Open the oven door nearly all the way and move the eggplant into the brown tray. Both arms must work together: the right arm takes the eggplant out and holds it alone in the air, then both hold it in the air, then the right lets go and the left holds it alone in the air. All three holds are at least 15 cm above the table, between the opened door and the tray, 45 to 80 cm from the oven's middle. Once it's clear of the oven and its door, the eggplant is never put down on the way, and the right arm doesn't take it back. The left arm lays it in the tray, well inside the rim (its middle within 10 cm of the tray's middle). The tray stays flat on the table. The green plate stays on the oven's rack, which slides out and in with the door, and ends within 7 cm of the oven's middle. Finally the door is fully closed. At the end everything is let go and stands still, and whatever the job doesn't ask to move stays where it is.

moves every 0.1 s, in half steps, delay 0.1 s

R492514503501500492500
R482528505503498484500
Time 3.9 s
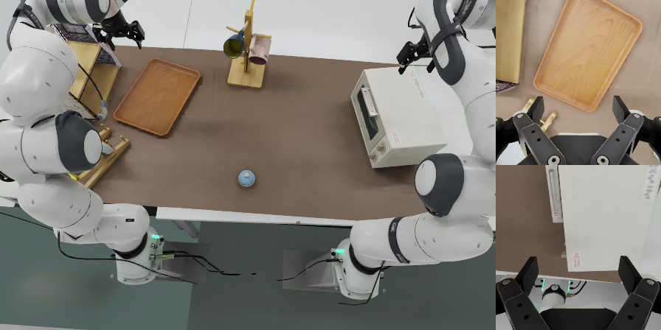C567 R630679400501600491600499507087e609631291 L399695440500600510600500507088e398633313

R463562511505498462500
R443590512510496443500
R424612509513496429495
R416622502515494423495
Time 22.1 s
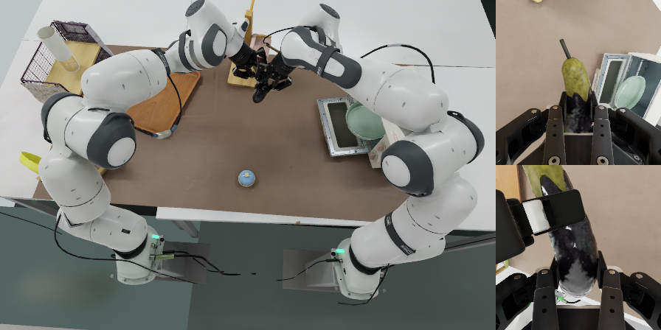C567 R513716413450586493586549486040e597638312 L517714428558582503579444523032e415641327

R496500498 L494502498
R494500498 L494502498
R496500498 L494502498
R496500498 L494502498
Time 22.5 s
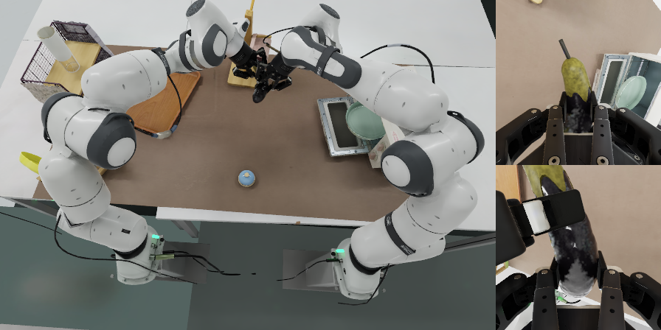C567 R513716413450586493586549486040e597638312 L517714428557582503580444523031e415641327

R496500498 L494502498
R496500498 L496502498
R496498498 L496500498
R496498500 L496500500
R496498500
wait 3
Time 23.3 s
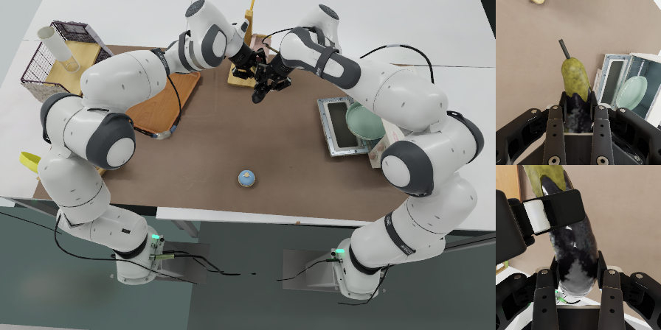C567 R512716413450586493586549486040e597638312 L516714428557582503580444523031e415640327

hold
R500498502500500500524
R500496502500500500524
R508484501500500500524
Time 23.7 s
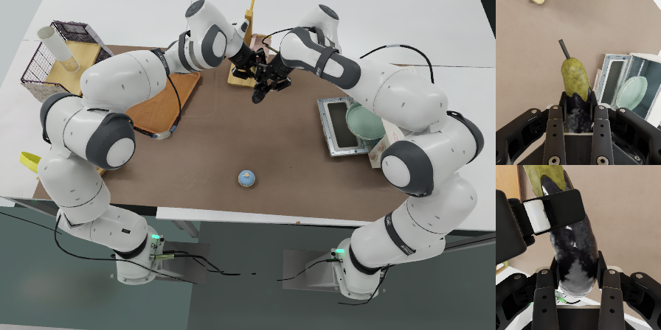C567 R512716413450586493586549486043e596638312 L516714428557582503580444523031e415640327

R518472503500500500518
R543446507500502498506 L504498494
R565426510 L504496494
R590442500499500482500 L502498494
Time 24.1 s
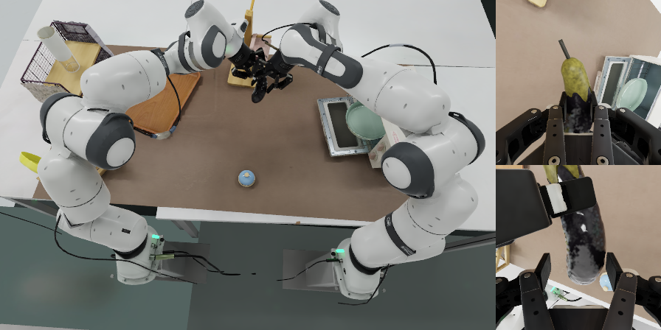C567 R512711413450586493586549488063e597638310 L515715429557582504579444523031e415640327

R605470489500498468500 L500498494
R616526470503496448500 L470500498496502502490
R619568456506494433500 L440504502494502506490
R621594446507492425495 L390508509493504511490
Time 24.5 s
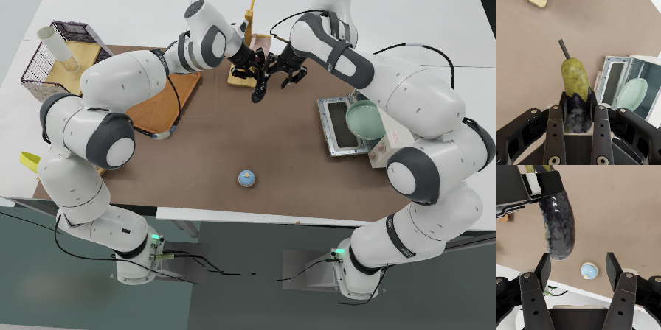C567 R526706410465593492593534490063e598636306 L514715429557582504580444523031e414640327

R622606436507492421495 L352510512491504515490
R624606432507490421493 L328510511491504517490
R628602429507490421500 L320508508491504517490
R630598431507490421500 L326512504493506516490
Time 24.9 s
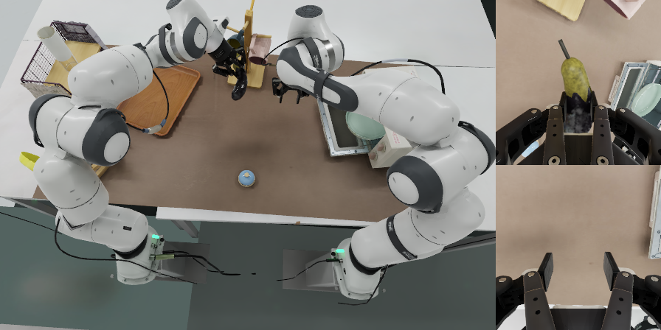C567 R541721401504600494600496496058e596635303 L494718433551586500583451525031e410639327

R630596431509490421500 L332516503493506515490
R628594433509488421500 L342536509493506515490
R628592433509486421500 L351552516493504515490
R624590436509486421494 L357570522491504515490
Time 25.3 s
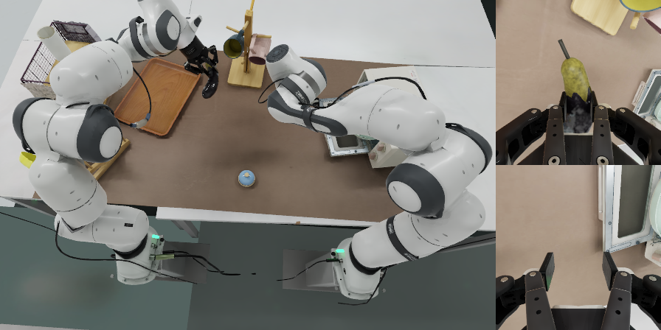C567 R558735390544590498590456501056e594634301 L468722437543590496588459525031e405638326

R618592442507486423494 L366582529491506513490
R599600457505488431494 L370594539491506513490
R584606474504488438500 L373600545491506511490
R564606494503490450500 L373600551491506511490
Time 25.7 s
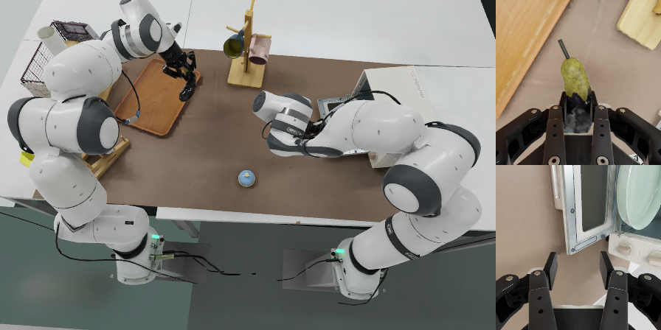C567 R575747380574567504567425503050e591636304 L445734440536593493591467526031e402640330

R549604507501492460500 L373596557491506511490
R533582516500494472500 L376592560491506511490
R523560518501496480500 L378592562491506511490
R517534521501496488500 L393590555491506511490
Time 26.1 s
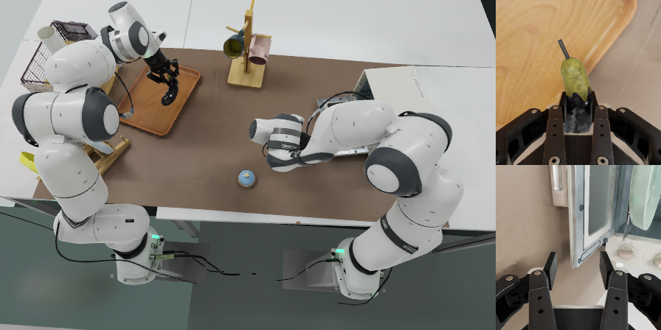C567 R582760377586551507551414504050e587642314 L424749446529595489593474526031e398646339

R514516523501498492500 L409590548493506509490
R526508522 L432584539492506507490
R538506524 L450578531494506504490
R550508523 L470562526496504504490
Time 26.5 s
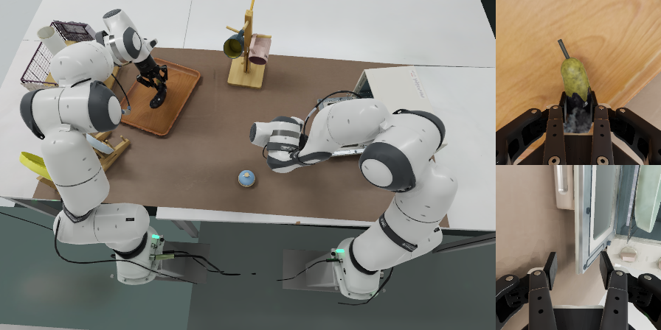C567 R584762378587548507548412504050e586644318 L409762450525596486594479526031e395653348

R557510520 L482548523
R555512516 L491530523
R547512513498494500500 L495518520
R535510510498494502500 L495510518
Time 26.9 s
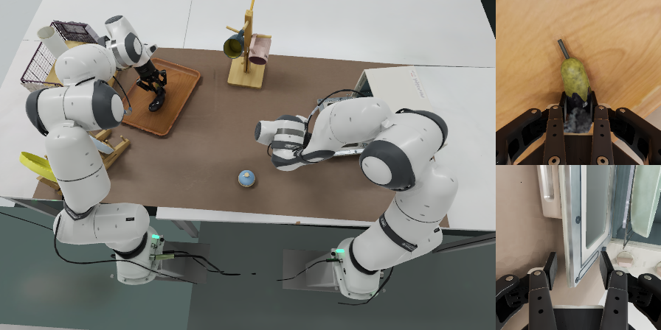C567 R589763380588546506546411503050e586644318 L407769451524596484595481526031e394656352

R525506510500492502500 L495508518
R519504509500492502500 L497508516500504500525
R517502509500492502500 L497508516500504500525
R517502509500494502500 L497508516500504500525
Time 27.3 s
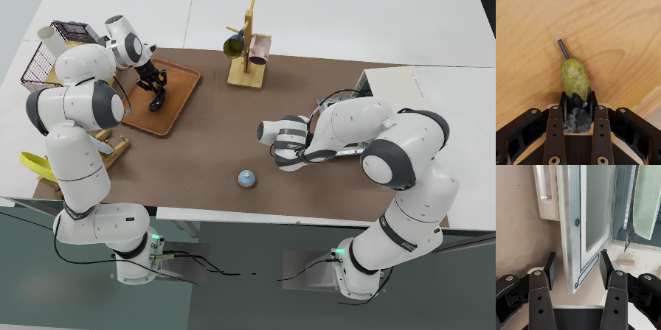C567 R591764380588546506546411503050e587644318 L407769452524596484595481525035e394657352

R515502509500494502500 L497508514500502500518
R515502507 L499506508500502502505
R510500505 L500504504
R506500504 L500504500
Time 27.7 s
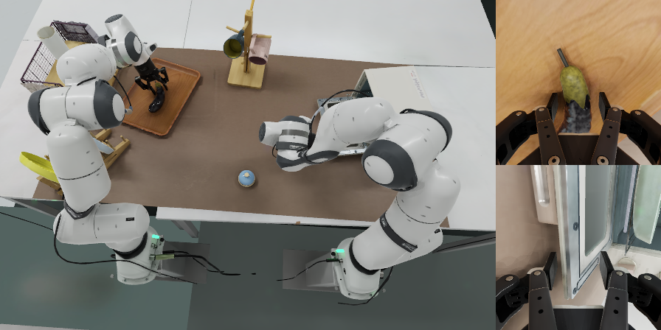C567 R593764380588547508547412503050e588643318 L406769454524596485595480524056e394658353

L500504496
L500504496
L500504496
L500504496
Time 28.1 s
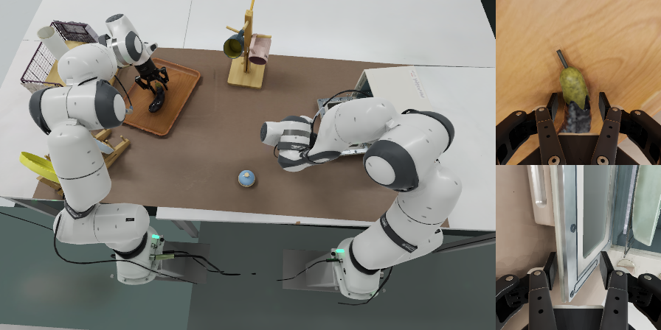C567 R593764381588547509547412504050e588643317 L406769454523596485595481524056e395658353

L500504496
L500504496
L500504496
L500504496
R498494500 L500492496
R498488500 L500482498
R498466500500500500495 L498454496
R500448500500500502495 L496426496
R504424498498500504487 L489394487500498498505
R510408493498502506491 L484368475502498500505
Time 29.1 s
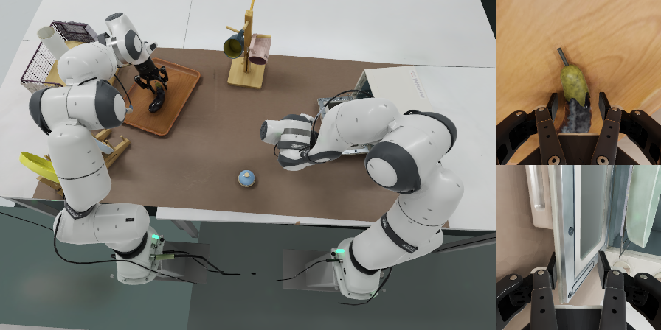C567 R593761382587548510548412505045e589641315 L406767454523596483595481524056e395658353

R523400488499504514486 L477352453502498500512
R537398484497506520493 L472346436502498500508
R549406483496504532493 L469350424502498500514
R559414484497504540500 L468360414502498498508
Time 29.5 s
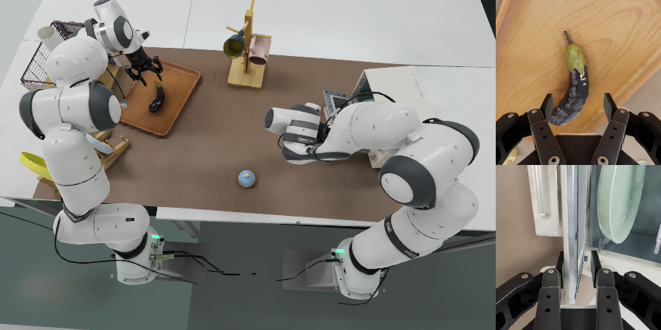C567 R595747384584553509553415506030e593636303 L403750451522596483596482523068e394652347

R567424484497504544500 L475388422502498498509
R571432483497504546500 L481414431
R569446483497504544500 L491444449
R565458484497502542500 L497466462
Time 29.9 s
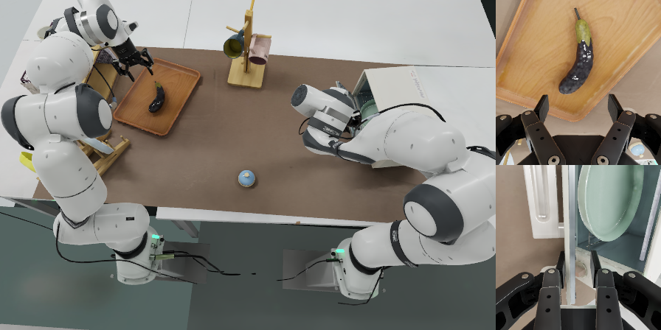C567 R605735385571570508570429508030e601631285 L398736443523596484595482524077e394645338

R551472485496502534500 L502478472
R539482485496504530500 L502480476
R519486487497504522500 L501478478
R503486488499504516500 L501478480
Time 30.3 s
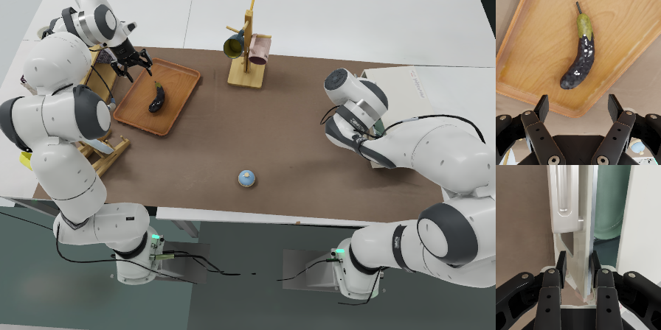C567 R615729384559581507580441509030e605630273 L398735442523596483595482524077e394643336

R483472487499504510500 L501480484
R471456486499502508500 L503488490
R449432485498502506522 L504496496
R429412483496504504522 L504502502
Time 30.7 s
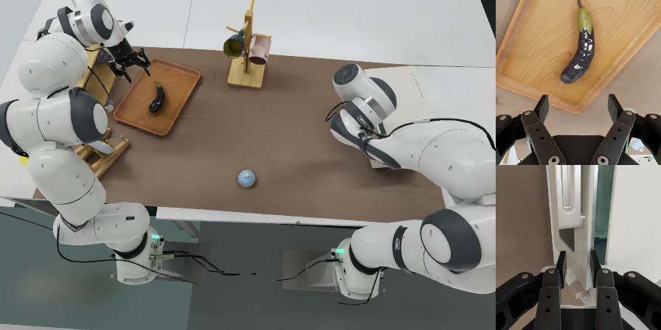C567 R615725384555583507582444509030e606630270 L398732439523596484595481524077e394641333

R427416481496504504531 L502506506
R431430483496504504518 L501506508
R453460485496504504509 L501504510
R471482488494504502500 L499504510
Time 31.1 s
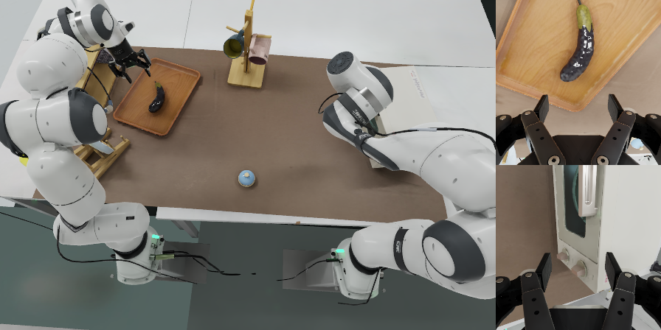C567 R607714383555583508583444508062e606631267 L398732438523596484595481524077e394641332

R483496487494504502500 L501504510
R487500487494506504500 L501504510
R485500489494506504500 L501504508
R485500489494506504500 L501504508
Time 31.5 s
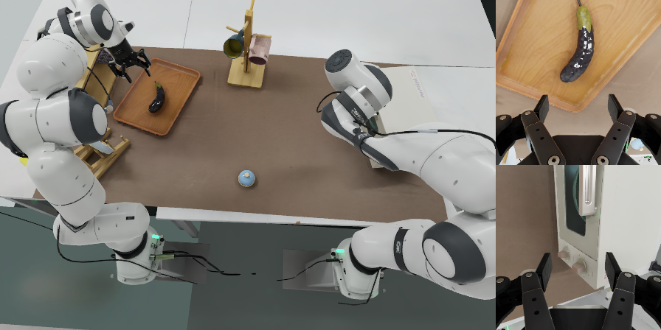C567 R605712383555583508583444508061e606631267 L398732439523596484595481524077e394641332

R487500493496504502500 L500504506
R490500497 L500502506
R494502500 L500500506
R498502502 L500498506
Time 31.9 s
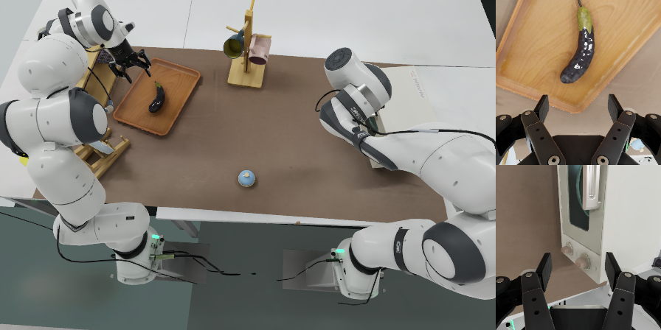C567 R604712382554584506584446508061e605631267 L398733439523596484595481524077e394641332

R500504504 L500496504
R500504504 L502496504
R500504504
R500504504
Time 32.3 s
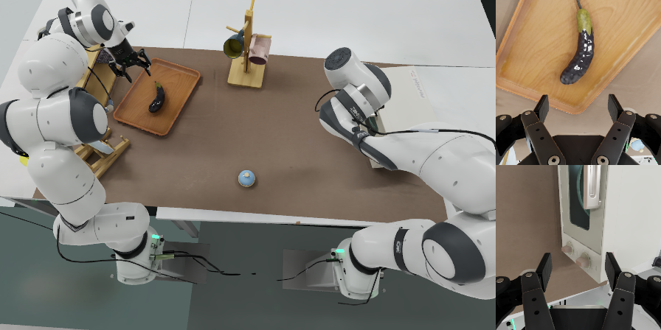C567 R604712381554584506584446508061e605631267 L398732440523596485595481524077e394641333

R500502504
hold
hold
hold
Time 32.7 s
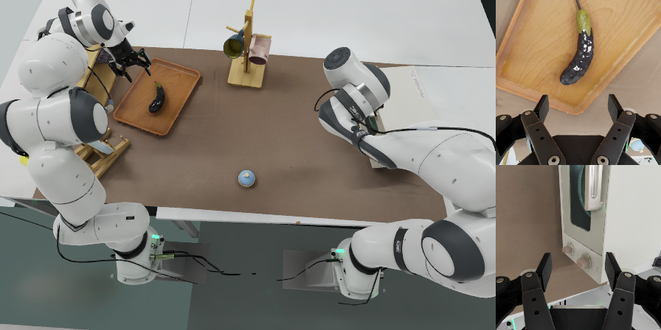C567 R603712382554584505584446508061e605631268 L398732440523596485595481524077e394642333

hold
hold
hold
hold
hold
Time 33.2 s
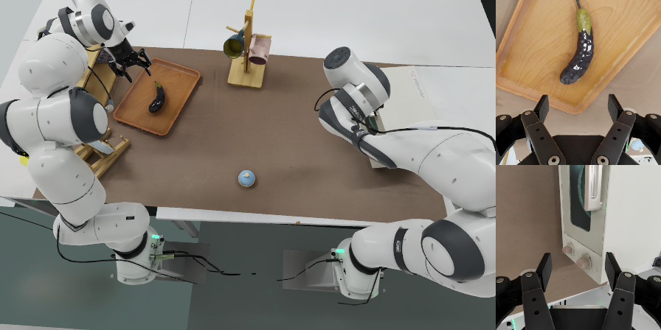C567 R604712382554584505584446508061e605631268 L398732439523596484595481524077e394642333

hold
hold
hold
hold
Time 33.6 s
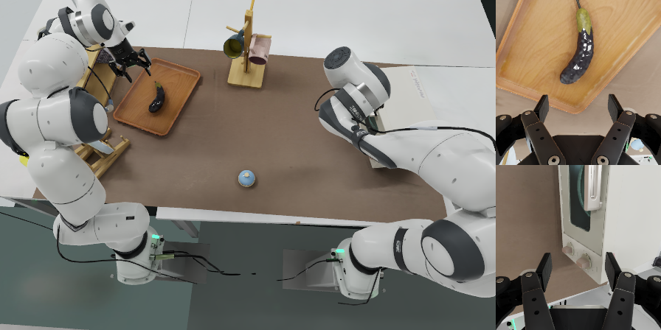C567 R604712382554584505584446508061e605631268 L398732439523596484595481524077e394642333

hold
hold
hold
hold
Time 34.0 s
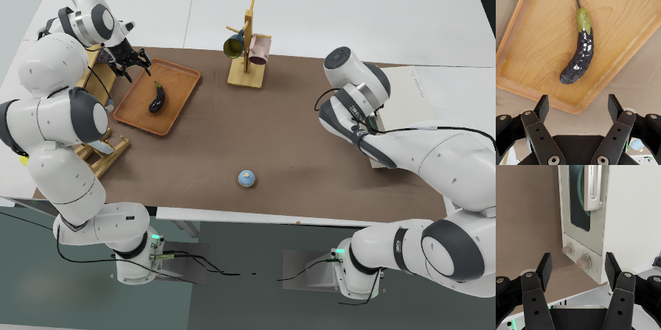C567 R604712382554584505584446508061e605631268 L398732439523596484595481524077e394642333

hold
hold
hold
hold
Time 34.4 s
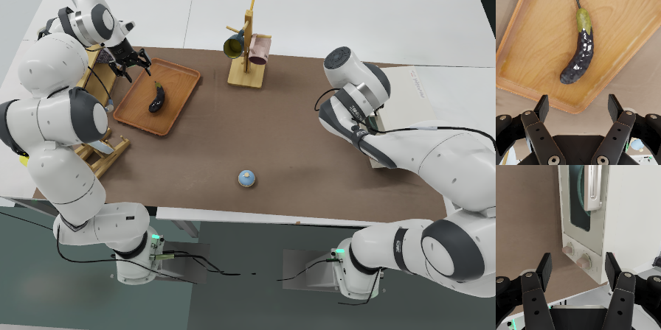C567 R604712382554584505584446508061e605631268 L398732439523596484595481524077e394642333

done
